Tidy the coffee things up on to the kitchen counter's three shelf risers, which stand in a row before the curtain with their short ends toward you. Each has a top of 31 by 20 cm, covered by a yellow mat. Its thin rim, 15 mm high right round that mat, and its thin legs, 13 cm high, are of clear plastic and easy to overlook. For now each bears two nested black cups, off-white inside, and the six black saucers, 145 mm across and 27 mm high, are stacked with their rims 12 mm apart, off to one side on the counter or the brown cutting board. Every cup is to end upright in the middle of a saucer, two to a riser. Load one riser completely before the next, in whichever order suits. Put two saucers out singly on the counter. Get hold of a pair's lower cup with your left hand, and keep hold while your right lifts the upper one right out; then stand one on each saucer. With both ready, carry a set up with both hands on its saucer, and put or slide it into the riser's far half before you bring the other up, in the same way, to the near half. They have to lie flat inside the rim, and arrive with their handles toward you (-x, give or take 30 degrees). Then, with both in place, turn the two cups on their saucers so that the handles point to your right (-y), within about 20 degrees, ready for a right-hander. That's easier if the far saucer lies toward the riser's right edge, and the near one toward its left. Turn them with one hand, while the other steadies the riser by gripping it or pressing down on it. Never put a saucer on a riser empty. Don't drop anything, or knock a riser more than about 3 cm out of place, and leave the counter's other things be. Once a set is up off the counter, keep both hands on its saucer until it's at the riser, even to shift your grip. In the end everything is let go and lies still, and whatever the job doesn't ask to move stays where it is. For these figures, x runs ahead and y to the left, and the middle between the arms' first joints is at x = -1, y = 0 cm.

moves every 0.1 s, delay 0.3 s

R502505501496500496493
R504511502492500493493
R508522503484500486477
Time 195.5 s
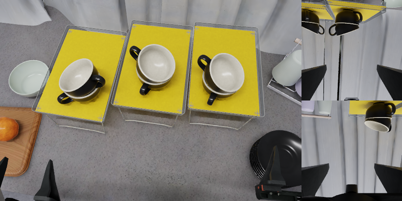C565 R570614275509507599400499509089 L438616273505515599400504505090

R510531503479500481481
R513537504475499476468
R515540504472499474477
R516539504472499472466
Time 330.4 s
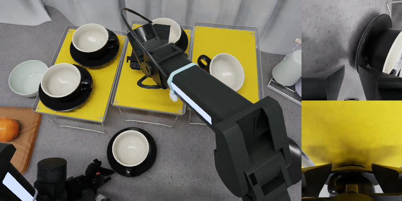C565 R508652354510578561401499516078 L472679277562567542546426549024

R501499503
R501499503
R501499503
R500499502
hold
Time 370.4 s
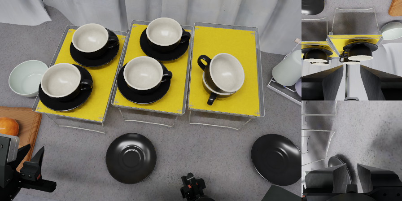C565 R526669270476569569524573436022 L436625282512559580402496518029

R551500499501537500500
R551500499502537501500
R551501498502536500500
R550503498502535500500
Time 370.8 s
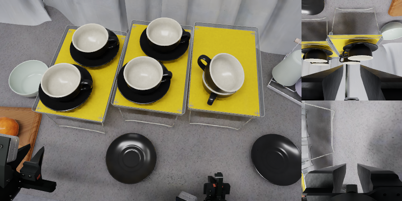C565 R543669269507569572495572431022 L436625282512559580402496518029

R549504498503535500500
R546509500503534500500
R543512503503533500500
R533514508503523500500
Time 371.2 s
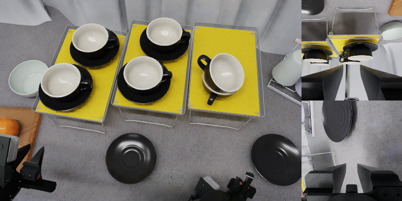C565 R560671269537569562466572440022 L436625282512559580402496518029

R525515510503513499500
R516511512503505499500
R511507513503501499500
R505502510
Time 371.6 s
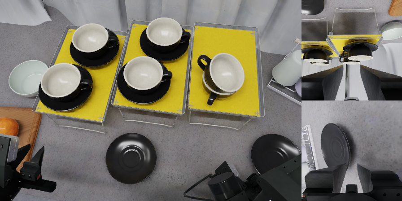C565 R574677269556569545448572455022 L436625282512559580402496518029

R502499506
R501497503
R501497502
R501498501
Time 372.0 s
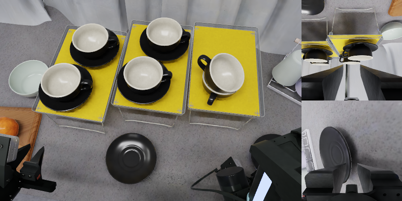C565 R578680272558568545447573457022 L436625282512559580402496517029

R501498501
R501498501
R501498500
R501498500
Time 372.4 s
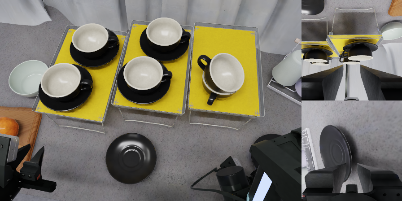C565 R578680273557568545447573457022 L436625282512559580402496517029

hold
hold
hold
hold
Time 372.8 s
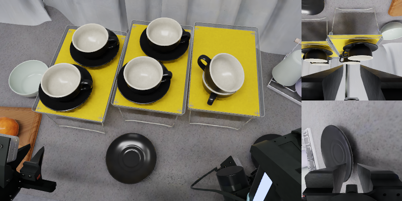C565 R578680273558567546447574458022 L436625282512559580402496517029

R502503501
R503505502
R505506505
R506507509
R507508510
R507508511
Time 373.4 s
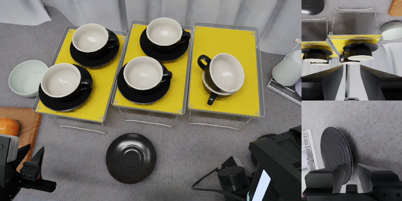C565 R579681273559567545448574458022 L436625282512559580402496517029

R503505508
R499502505
R498501502501499502478
R498501502501499502478
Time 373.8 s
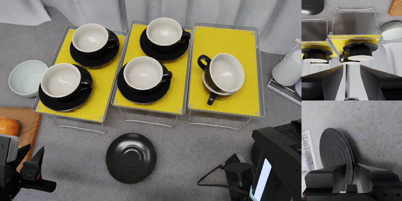C565 R583683275559567545447574459022 L436625282512559580402496517029

R498501502501499501490
R497503501499499501493
R496498500501499499493
R496494498503499496493
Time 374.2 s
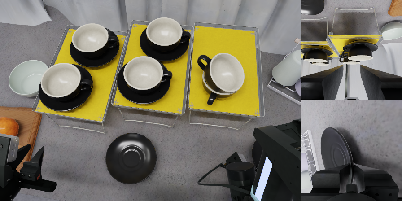C565 R583683276559566546447575460008 L436625282512559580402496517029

R497487498507499493493
R499482499509500491494
R500477500508501492495
R504469502509503491495
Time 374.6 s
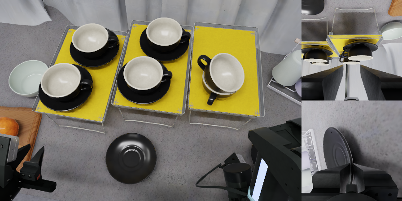C565 R582682276561563548451578461007 L436625282512559580402496517029

R508474502508505492496
R508484500505505494496
R507491500504504495496
R507491501504503495496
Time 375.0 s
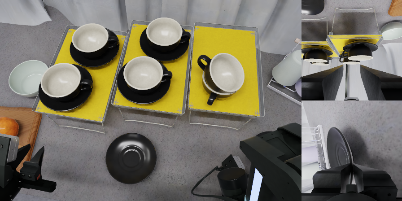C565 R580676276562557553456582464006 L436625282512559580402496517029

R506490502505503496496
R506489502505503496496
R505492501504503496496
R504495501502502497496
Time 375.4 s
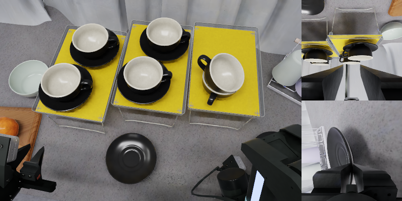C565 R580676275564556553457583464006 L436625282512559580402496517029

R502498501
hold
hold
hold
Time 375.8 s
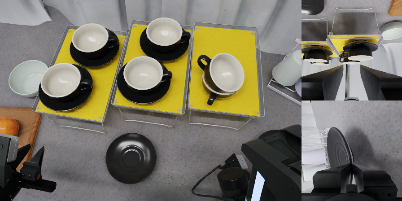C565 R582673275567552553459585468006 L436625282512559580402496517029

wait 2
R500497499496497501496
R500495498491494503496
R499493496482486506496
R498494494475479507496
R495493493473471509496
R491494492472466511496
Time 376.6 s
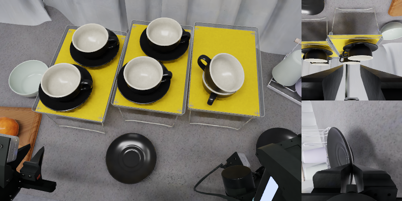C565 R582670276564556553459583462006 L436625282512559580402496517029

R485496491475461513496
R479497490478458515496
R472500492485455516496
R466500494491454518496
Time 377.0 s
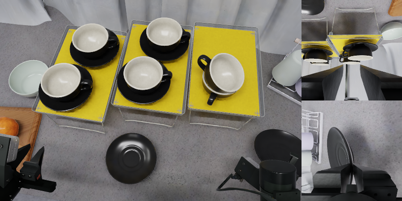C565 R584664274542576550468564430006 L436625282512559580402496517029

R460500500500454518496
R456499504506455519496
R452499508513458519496
R450496511519460519496
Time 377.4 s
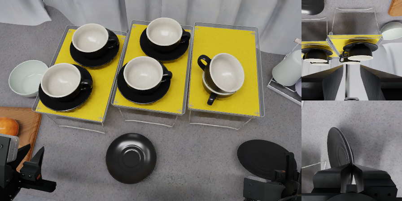C565 R580664271507589545499545411006 L436625282512559580402496517029

R450496510525463519496
R451496509529465518496
R457500506530469516496
R463502504530473515496
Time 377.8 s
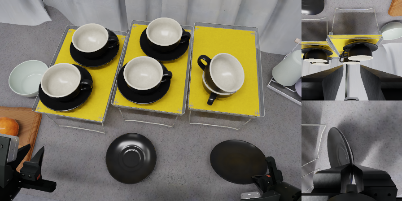C565 R568668272471582549530556423006 L436625282512559580402496517029

R474508504522481510496
R481513503513487507496
R486509502504492503496
R486504498499495502496
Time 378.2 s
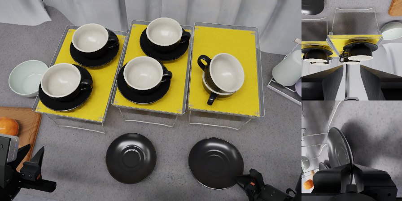C565 R558675273447564555543577452006 L436625282512559580402496517029

R487502497496496501496
R490506495494498500496
R493508493493499501496
R495510491493499501496
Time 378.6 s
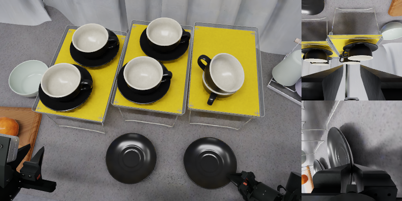C565 R556680276446563555549577460006 L436625282512559580402496517029

R496512490493500500514
R497514489492500500505
R495509490494499502506
R489501493497498506500
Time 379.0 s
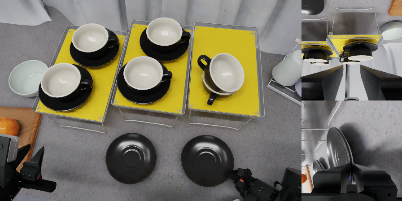C565 R555681277446565554551576460007 L436625282512559580402496517029

R489500492497498505510
R490498493497498506509
R490497492497498507505
R489497492497498507500
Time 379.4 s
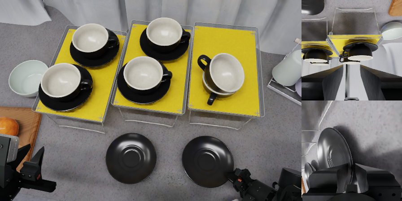C565 R556684277450569553554572457015 L436625282512559580402496517029

R489497492497498507500
R489497492497498507500
R489497492497497507500
R490497493498497506500
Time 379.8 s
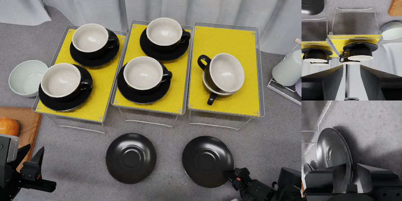C565 R556684277451569553554572456022 L436625282512559580402496517029

R494498495499498504500
R497499498
R498500498
hold
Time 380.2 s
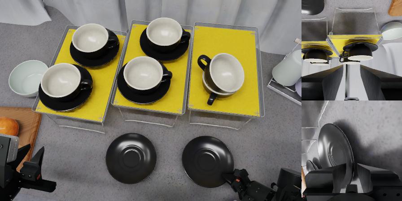C565 R554684275447568551551573456022 L436625282512559580402496517029

hold
hold
hold
R505495496 L507499503499501500500
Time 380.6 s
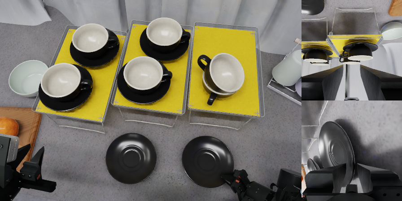C565 R554683275446567550551574456022 L436625282512559580402496517029

R509490492 L514497505
R513482490499501500500 L525494509498502500500
R513476489498502501500 L531492512498502499500
R514469499492507507500 L540490516497502499500
R513465508486512513500 L546490518496502499500
R512462520481516517500 L550490520496502500505
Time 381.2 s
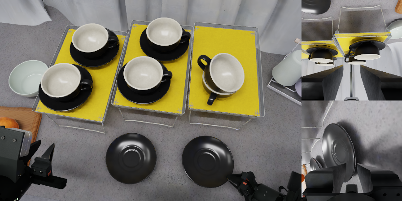C565 R558678273447567551551574456022 L444623284515561578403496522029

R510463526478518520500 L550492520496502500505
R509464532478519520506 L551495520496502500500
R508464535478519519506 L551497519496502500500
R507464538478519518505 L552500519496502501500
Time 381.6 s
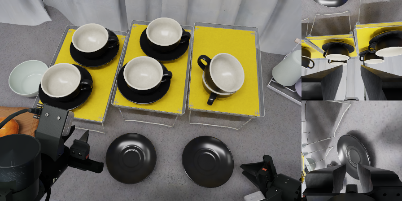C565 R564664279445567550533573440022 L463619291520565574404497529032

R507464540478519518500 L552503519495503502500
R505466541478519518500 L552507518495503502500
R503467541478519517500 L552510517495503502500
R500468543478519516500 L552514516496503503500
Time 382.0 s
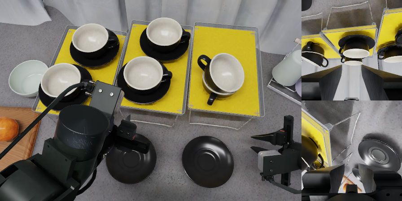C565 R567651293441566547502559419028 L484617299524568569406498534034

R499468545478519515500 L552516516497504503500
R498470545478520515500 L551520515498504503500
R498472545477521514500 L550523514498504502500
R496476545476521514500 L547528512500504502500
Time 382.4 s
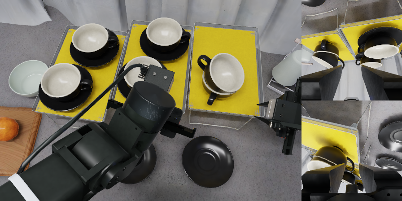C565 R568637312437565543470531410028 L508621307527572564409498541034

R495479545476521514500 L544531512502503501500
R493490539478520512500 L534530512504502500500
R491498533480519511500 L525526512505502499500
R490509523486513507500 L515520513504501500500
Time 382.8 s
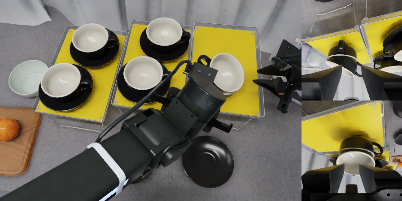C565 R566628327436565541449503414028 L525628311530573562411498546034

R491515516493507503500 L510517515
R496512510498503500500 L504511510
R501504508 L500508505
R503498506503501498500 L499506502
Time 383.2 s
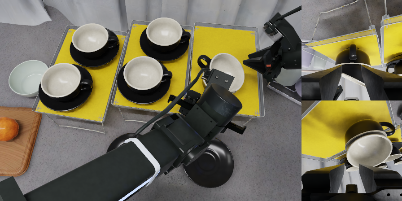C565 R562628337435566538435477428028 L535636315533570564412497548034

R503498505503501498500 L499506501
R503497505502501498500 L499506501
R503496506503501498500 L498505501
R502497504 L499503501
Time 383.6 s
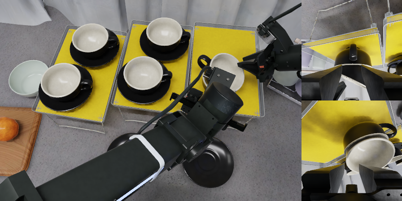C565 R560631337435566537434474429028 L535637316533569564412497548034

R501499502
hold
hold
hold
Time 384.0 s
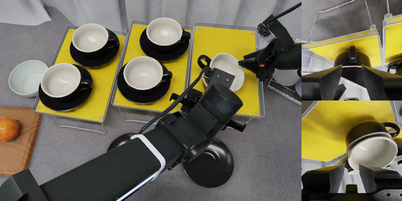C565 R561631338436566538433477429028 L535638317532570564412496548034

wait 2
R498504501 L502503503
R496508503499499501500 L504507506
R494512504 L505510509
R492515504 L505510510
R492514504 L505508509
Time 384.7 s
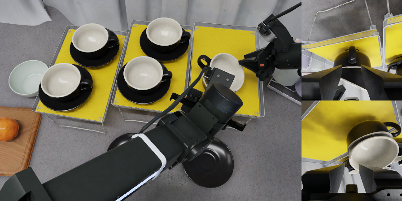C565 R561631339436566539433477429028 L536639317532570564412496548034

R493512504 L506507507
R496508502 L505504503500501499466
R499506501 L503502500500501499466
R500504500 L502500499500500499480
